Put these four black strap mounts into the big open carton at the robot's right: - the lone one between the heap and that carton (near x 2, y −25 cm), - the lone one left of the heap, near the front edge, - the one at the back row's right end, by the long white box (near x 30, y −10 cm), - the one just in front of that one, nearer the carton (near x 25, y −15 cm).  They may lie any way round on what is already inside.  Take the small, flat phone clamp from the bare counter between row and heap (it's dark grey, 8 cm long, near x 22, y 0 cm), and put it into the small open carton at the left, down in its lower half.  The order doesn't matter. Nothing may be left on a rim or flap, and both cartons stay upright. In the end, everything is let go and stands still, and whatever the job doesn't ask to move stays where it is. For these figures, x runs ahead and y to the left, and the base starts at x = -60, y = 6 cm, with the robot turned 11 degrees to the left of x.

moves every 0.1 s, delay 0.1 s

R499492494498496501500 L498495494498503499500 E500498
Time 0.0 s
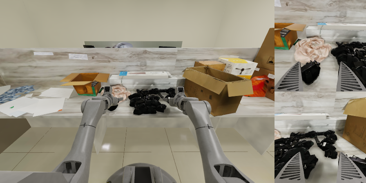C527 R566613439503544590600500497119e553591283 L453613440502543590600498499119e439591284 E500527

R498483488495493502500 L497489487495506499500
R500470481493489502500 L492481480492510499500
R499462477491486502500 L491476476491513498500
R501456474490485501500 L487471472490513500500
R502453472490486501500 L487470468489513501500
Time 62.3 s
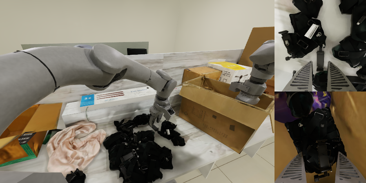C527 R643615379500600507598499520107e615514303 L528637394493597523417507444048e481513322 E500527

L500507501500502500500
L500507501
L500507501
L501507501
L501508501e498510502
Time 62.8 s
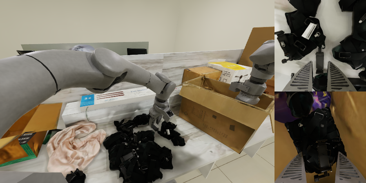C527 R643615379500600507598499520107e615514303 L528640394493597523416507446048e481515322 E500527

L501508501e497510502
L498509499
L498507500
L500505501
L501504501
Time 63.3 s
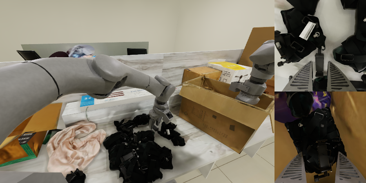C527 R643615379500600507598499520107e615514303 L528644395493597523416507446048e481519322 E500527

L501504500
L501504500
L501504500
L501504500
L500500500
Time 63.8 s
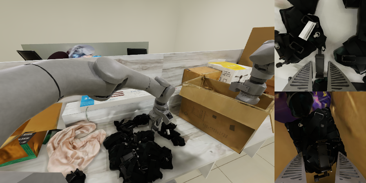C527 R643615379500600507598499520107e615514303 L528645395493597523416507445049e481520322 E500527

hold
hold
hold
L500500500500500500460
L500500500500500500460
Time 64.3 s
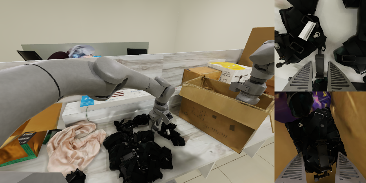C527 R643615379500600507598499520107e615514303 L528645395493597523416507446040e481520322 E500527

L500499501500500500469
L500499501500499500474
L500500500500499500474
L501500499500500500474
L501492499
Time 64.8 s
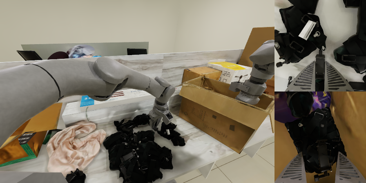C527 R643615379500600507598499520107e615514303 L528645395493597523416507446026e481519322 E500527

L501483500
L500470501
L500462501
L499460503
L499463503
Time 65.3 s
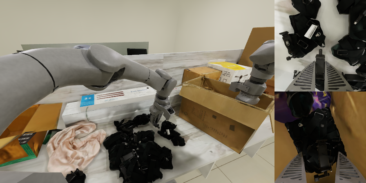C527 R643615379500600507598499520107e615514303 L528636394493597523416507446026e479513323 E500527

L500478502
L500491502
hold
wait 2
R500487500 L495490499
R500473501 L489481498
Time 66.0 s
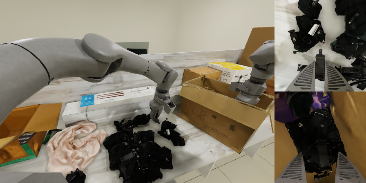C527 R642614379499600507598499520107e615513303 L528626395493597523416507446026e476505323 E500527

R502455506502501500500 L478470499
R502445511504502501500 L470464499
R501449515506503501500 L468468500
R499459517507503501500 L470475500501501500490
R497464518507503502500 L471480499e479473493
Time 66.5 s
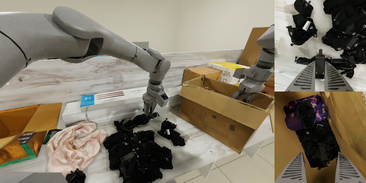C527 R641595383497599512598501518107e614505302 L516613393493597523416507446026e464493323 E500527

R498475513505502502500 L481488500e490480493
R495474510506500501513 L482488500501502500490
R491468509509499502513 L476490497
R489461510511498502508 L468489497501502501490
R495473506507499502500 L479491500
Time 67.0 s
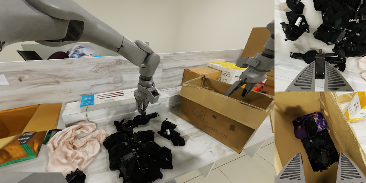C527 R638581389494597523598501517118e616500297 L504608392493597523415506448026e455484321 E500527

R490474504508498502500 L479491500501503501490
R485470503510496502500 L473491498501503501490
R481463503512495503500 L467490498501503501490
R489474502508497502500 L479492500
R483482498506497501500 L479492500e488488491
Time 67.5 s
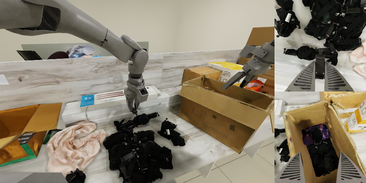C527 R632568391490592537597502523118e622496285 L492604390493597524413506451026e445478318 E500527

R473485494506495501500 L474492498502503501490e484487489
R466483492507494502500 L470489496502503501490
R479487495505496502500e507496481 L481492499
R478492493504496501500e505496483 L480492499501502500490
R473493493504495499500 L473492498501503501490
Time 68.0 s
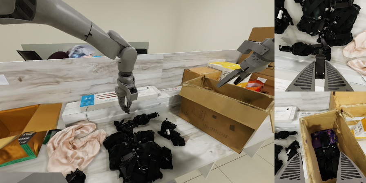C527 R619563388484589543595502531118e626496276 L480601389493596525412506453026e437473314 E500527

R465495490504494500500 L468490497501503501490
R479499491502497501500 L480492499
R478500491502497501500 L480493499
R472502489502496500500e503498487 L473493498501503501490
R466502486502495500500e503496486 L468492497501503501490
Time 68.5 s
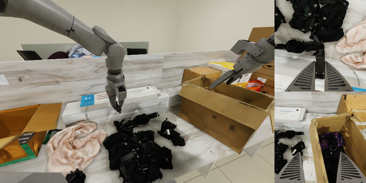C527 R605563384481587545593501538118e628498271 L468598388492596526410505456026e428470309 E500527

R480496494503497499500 L480493499
R478497494503496500500 L480494499501502500490
R472504489501496500500 L473495497502503501490
R466505486501495500500 L468493496502503501490
R479503491501497500500 L481494498
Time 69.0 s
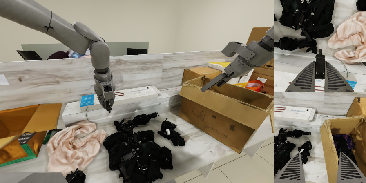C527 R591564379477586546590500544118e629498267 L454595386492596528409504459026e419469304 E500527

R479503491501497500500e501498493 L480495499501502500490e481504490
R473505488501496500500e501498493 L473496498501503501490e477506488
R467503487502495500500 L467496495
R479502492502497500500 L479496497
R479505491501498500500 L479496498501502501490
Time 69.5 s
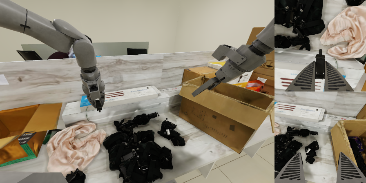C527 R578566373474585546586500550118e629499265 L443593385493595529408504462026e409470298 E500527

R473506488501497500500 L471496497501503501490
R468508485501496500500 L468496496501503501490
R479505491 L479496499
R479506490501498500500 L479496500501502500490e483509489
R474508487501497500500 L472497499501503500490e478513486
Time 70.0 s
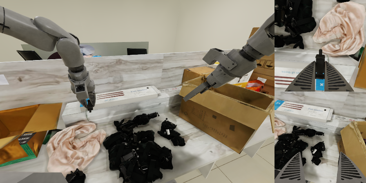C527 R566569368472585545584499554118e629500264 L432592383492595530406503465026e403471292 E500527

R468510484500497500500 L466497497501503500490
R480506490 L477498497
R481508489500498499500 L478497498
R474510487501497500500 L472498498501502501490
R468512483500497500500e498499507 L466498497501503501490e479520484
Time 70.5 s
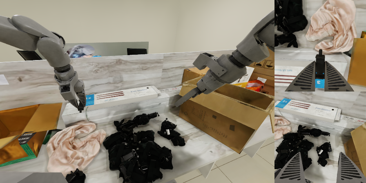C527 R553572362470584544582499558118e629498265 L418591382493595531405504469026e394476286 E500527

R479508489 L478498499e483519489
R480510489500498499500 L478502497500501500490
R474510486501497499500 L471503495500502501490
R468511483500497500500 L466501495
R479508489 L477499497501501501490
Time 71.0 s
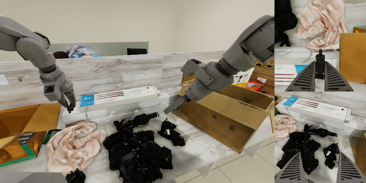C527 R539577356468584543579499561118e628495268 L405591381494594532404503472026e387483281 E500527

R480509489500498500500 L477500498501502501490
R474509486500497499500 L471501497
R468512482500497499500 L465501495500502501490
R480510489e494495513 L477501496
R481510488500498500500e494498513 L477501496500502500490
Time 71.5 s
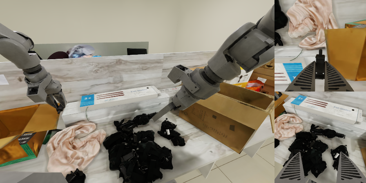C527 R527580350467584542577498564118e624489273 L393590380494594534403502475026e384486277 E500527

R474511485500497500500 L471502496501502500490
R468512482500497500500 L465501495501502501490
R481510488 L478501497
R481511487499498500500 L478501497500501500490
R474510485500497500500 L471501496500502501490
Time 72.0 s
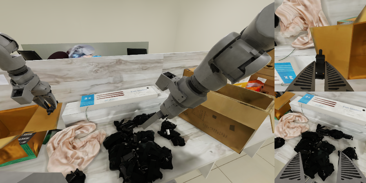C527 R514584344464584541574498567118e619485282 L380591379495594535402503479026e381490274 E500527

R469513482500496500500 L465504493500502501490
R481511487 L478504494
R481511487499498499500 L478504494499501500490e502495500
R474511486500497500500 L471503494500502501490e503492501
R469514483500496500500e474502530 L464498495501502502490
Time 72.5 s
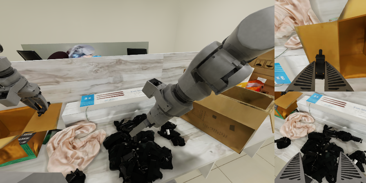C527 R501588338462584540571499571118e610481292 L368593377496593535402503482026e381491273 E500527

R481511487e483505521 L477495499
R481512486499498500500 L478500497500501500490
R474511485500497500500 L471502496500502501490
R470514482500496500500 L465504493500502501490
R481511488 L477504495
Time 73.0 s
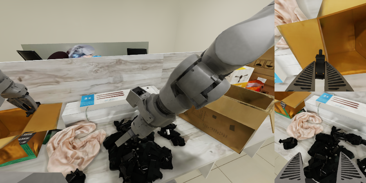C527 R488593331459583538567499575118e599481304 L354592376497593537401502486026e381490273 E500527

R481510488500498500500 L477506497500501501490
R474510487501497501500 L471510497
R469513484500496501500 L466513495500502502490
R480510489 L476509496
R480509489500497500500 L480513498
